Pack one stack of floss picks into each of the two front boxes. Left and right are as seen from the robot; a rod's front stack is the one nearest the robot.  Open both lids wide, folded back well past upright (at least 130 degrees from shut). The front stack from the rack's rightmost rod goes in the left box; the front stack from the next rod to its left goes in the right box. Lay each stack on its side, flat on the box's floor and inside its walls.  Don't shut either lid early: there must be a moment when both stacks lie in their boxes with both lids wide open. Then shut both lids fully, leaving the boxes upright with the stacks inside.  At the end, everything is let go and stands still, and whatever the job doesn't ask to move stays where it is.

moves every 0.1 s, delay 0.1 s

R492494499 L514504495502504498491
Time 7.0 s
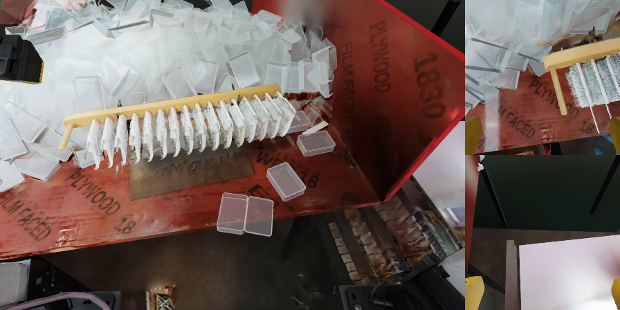C550 R646560349498553585600497504094 L412563343499588547600500501094

R483487498501499500500 L527508489505508496491
R480484497 L532508486506510496495
R474476496502499499492 L538504483509512494490
R469471496503498499492 L540505483510512493490
R472471496503498498500 L537506484507511493495
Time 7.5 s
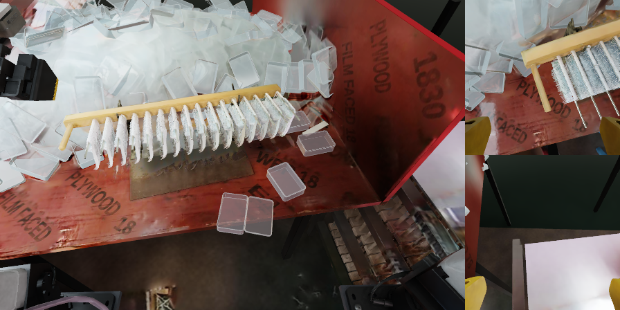C550 R641559348496554584600500504088 L421567339506586551599499490078

R468467496503499498487 L535507484507511493491
R463463495504498498487 L534508486507510493491
R458457494505498497494 L535510484507511492500
R469461495505499495500 L525505488505507493500
R467464495505499496500 L526507487505508493491
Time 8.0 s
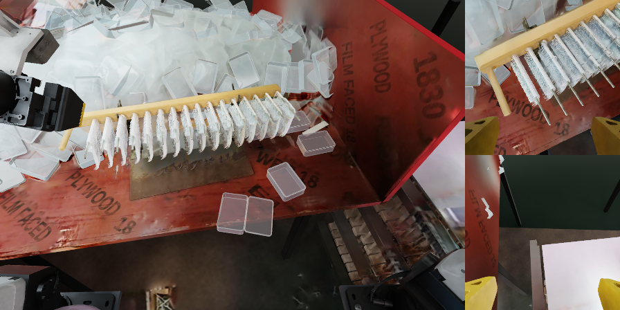C550 R629552347492554584600502508074 L434572333520580557596495474068

R464469494503499498500 L532510486507511493491
R464471494503499498500 L532512484506511493500
R462474493503499498500 L532513483507511493492
R460481492502500499500 L533516484507511493492
R467486493 L526515486505508494500
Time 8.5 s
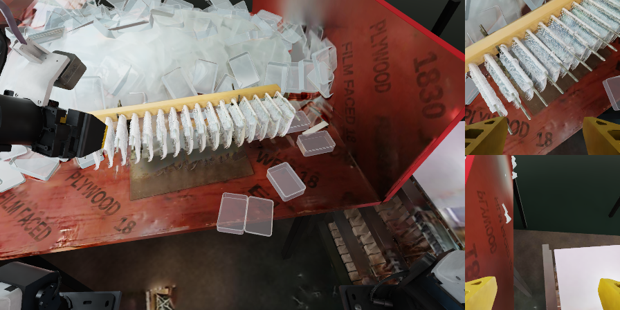C550 R616545345490553584599502511074 L447577328534572561590492458053

R468492493501500500500 L525516488505508494492
R469496495 L527518489507508494492
R475497496 L523517490505507496500
R472494494501501499500 L522518490505507496493
R468495494 L525518493507507494493
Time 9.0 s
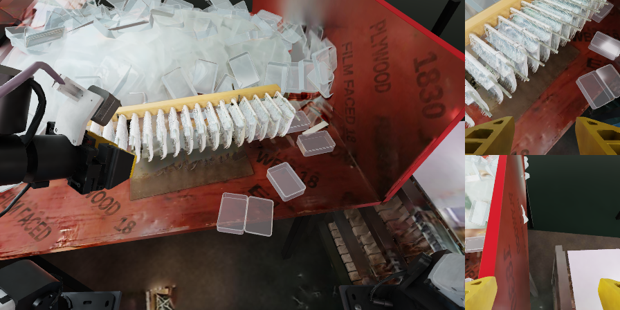C550 R604544344488553584599502514074 L459584323549563560582491443043

R475495495 L518517493504505496500
R475495493501502500500 L517518494503505497494
R472496494500501500500 L521516497506505496494
R465497494 L525523497506508497492
R464495493501502500500 L523528497504508499495
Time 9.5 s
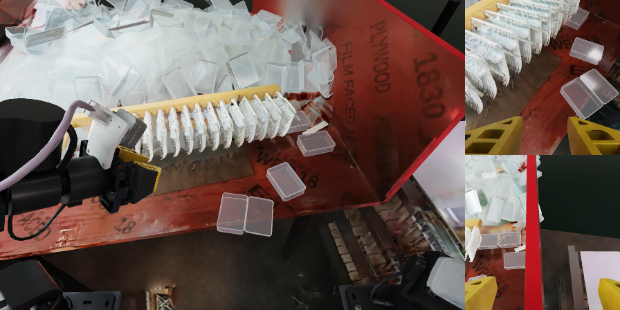C550 R590543343484554582598501519074 L470591321560554559573492433031

R466496492501503500500 L521527499504506499494
R469497492501505501500 L520526499504506499500
R471497494500506501500 L519524499503506499494
R472497494500507501500 L518522499503507499495
R475498495501508500500 L518521499503507500494
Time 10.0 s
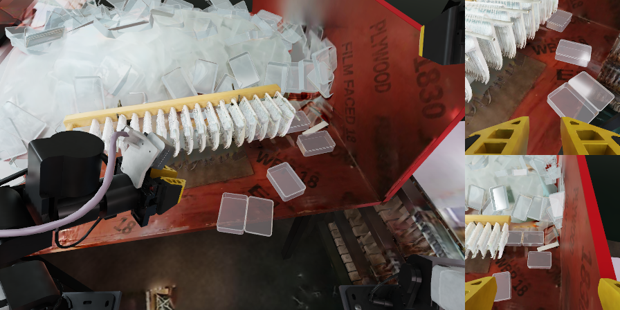C550 R571543340477555580596500527074 L479601322568547557567493426021

R478499496501509500500 L517521499503507500500
R482506496501509500500 L517520499503507500495
R484512497500509500500 L516521498503507500500
R487522498499507500500 L516518498503507500500
R489525498499506500500 L515518497502507501500
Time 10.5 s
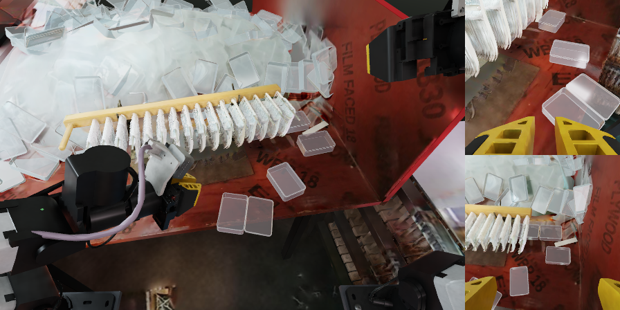C550 R556549338476560577595499531074 L486608324572543555563496422014

R496518498500506500500 L511513496501506501500
R497519497500504501500 L510511496501506500495
R496523498500503501500 L510509497502506499495
R494528496498501500500 L511511498502506500500
R493531496497500500500 L510513497501505501493
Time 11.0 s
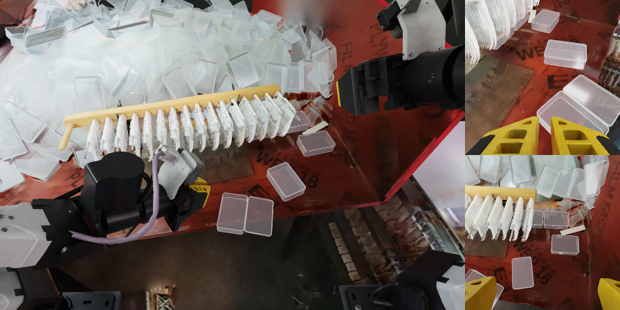C550 R551563337479565573595498530074 L490613326574541553559497420008

R493531497497499501500 L510512497502505500493
R493533496497498501500 L510512497502505500500
R494523496 L508510496501505501500
R492522496498498502500 L513508499502506500500
R491523497498498502500 L520504504504506497500
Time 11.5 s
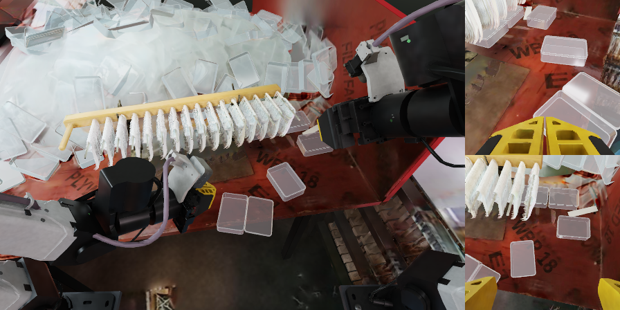C550 R548578336480572567594496533074 L493617327576539552557498418000

R491529496496497501500 L524508506504506498500
R490531496495497501500 L527509507503506499500
R489533496495496501500 L527504509503505498500
R488537496495496501500 L525501509503503498500
R488540495494496500500 L522500509502502498500
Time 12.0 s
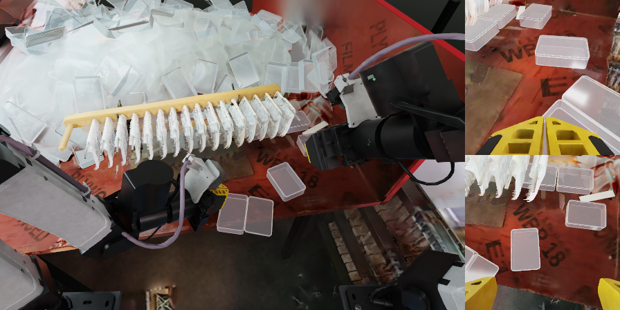C550 R546593335479576561593496536074 L500623330578538550555499416000

R490529496495497501500 L518497507502502498500
R490529496495497501500 L518498509502501498500
R489531497496497502500 L521498510502501498500
R489538496495496501500 L523500511502501498500
R492527496496497500500 L518498508502501498500
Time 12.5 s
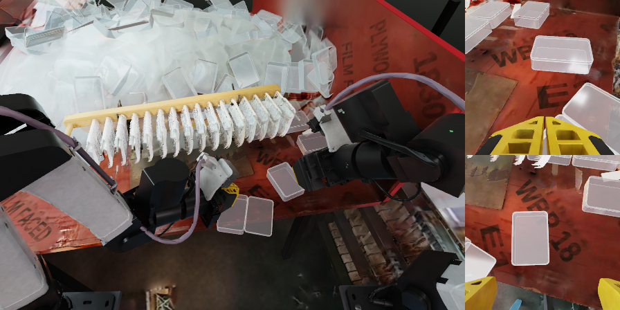C550 R543608334478581554592497540074 L506626333578539549553499415000

R492523498497497501500 L512495505502501498500
R491519501499497501500 L509493503502501498500
R492521500499497501500 L508492503502501497500
R494517500 L508493502502501497500
R495513501 L508494502
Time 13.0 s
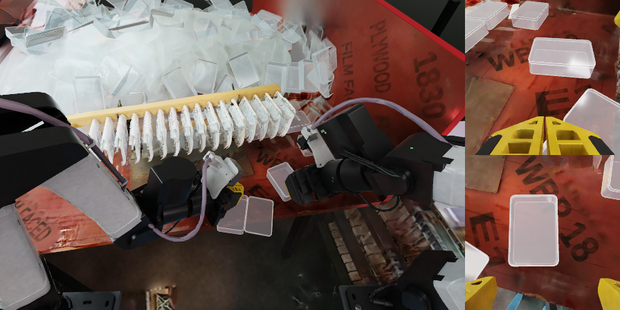C550 R541619333478584550591498542074 L508627334579538549553499415000

R495510502 L507494502
R496509502 L507494502
R496507502 L507493502
R497507503 L507493502
R497507503 L507493502
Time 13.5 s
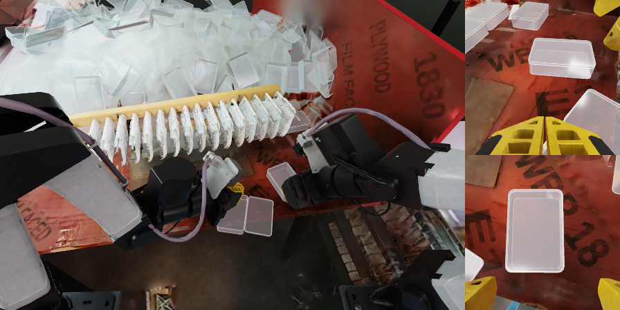C550 R540624334478584550590499543074 L508627334579538549553499415000

R498506503 L507493502
R497502502501500501500 L507493502
R497499502 L506494501
R498497502 L504497501
R498497502 L502499500
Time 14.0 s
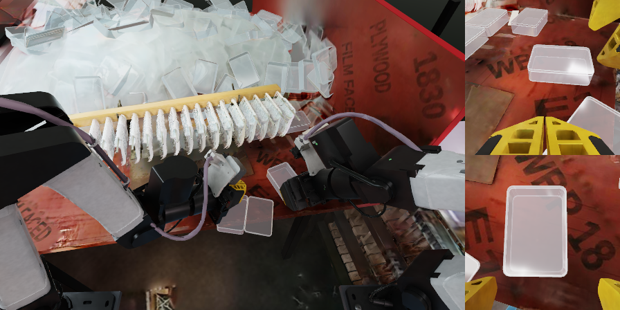C550 R540626334477584549590499543074 L509626335579536549553499415000

R498497503
R498497503
R498497502
R498497502
R498497502
R498497502
R497497502
R498497502
R498497502
R499497502
R498497502
R498497502
R498497502
R498497502
R498497502
R498497502
R498497502
R498497502
R491496509502501503500
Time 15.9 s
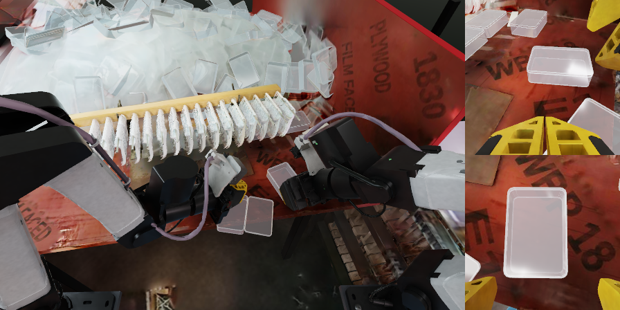C550 R540626335477584550590499543074 L509625335580536549552499415000

R484495515502501504500
R486495513501501503500
R484494514501501503500
R480492517503500504500
R482492515503500504500
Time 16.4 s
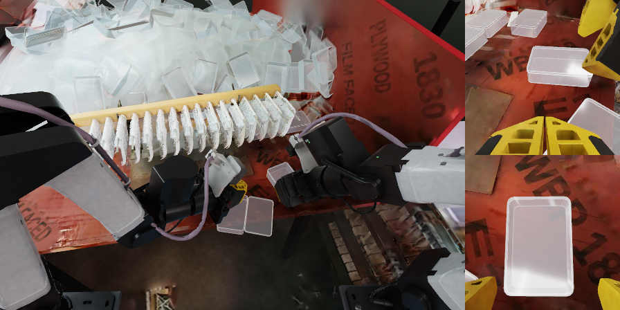C550 R537628338477583550591500542074 L509625335580536549552499415000

R488497510502500502500
R491498508
R492500507501499501500
R493498505
R495500504
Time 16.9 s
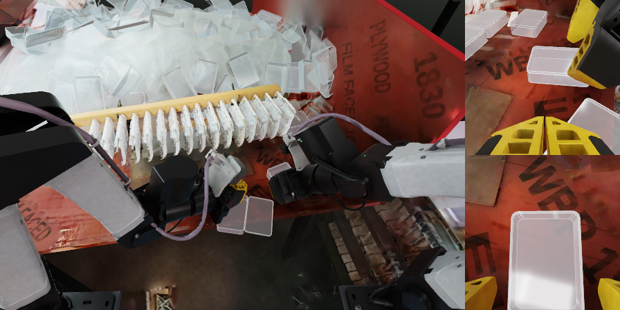C550 R535630340476583550591500542074 L509625335580536549552499415000

R495500504
R497503503500499500500
R500506500
R500505500
R499503500
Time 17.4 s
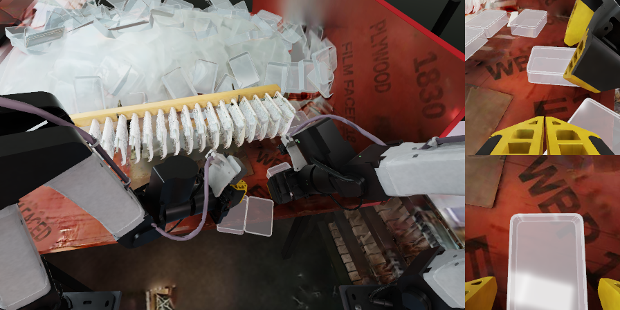C550 R534631341476583551591501542074 L509625335580536549552499415000

R500503499
R500502499
R500502499
R500502499
R500502499
R500502499
R500502499
R500502499
hold
R500501499500500499495
R500501499500500500495
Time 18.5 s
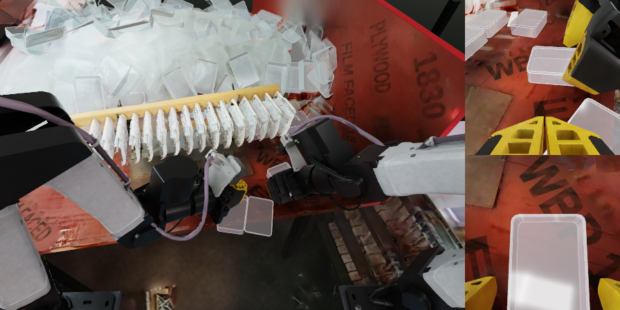C550 R534632341476583550590501543073 L509625335580536549552499415000

R501501500500500500495
R501500500500500500495
R501500500500500500495
R500500500500500500495
R500500499500500500495
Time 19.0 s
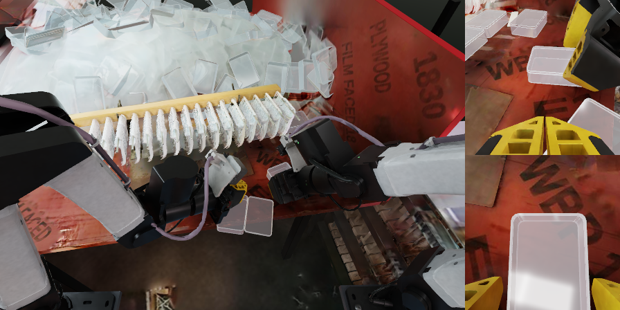C550 R534632341476583550590501543064 L509625335580536549552499415000

R500500499500500500495
R501500500500500500495
R501500500500500500495
R500499500500500500495
R500500500500500500495
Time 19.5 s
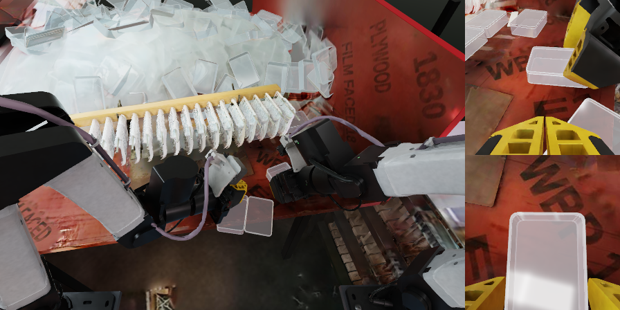C550 R534632341475583550590501543058 L509625335580536549552499415000

R500500500500500500495
R500500500500500500508
hold
hold
hold
